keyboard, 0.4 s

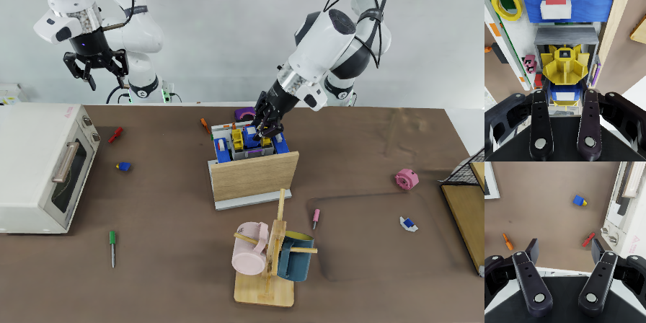R -341 540 625, 0 100 -1, -99 0 -13, 68. L 51 626 549, -46 88 -10, 19 -1 -98, 40. Camera 884, 2 81 58, 100 -2 0

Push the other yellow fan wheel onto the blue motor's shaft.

L> a1 f3 s1 x40
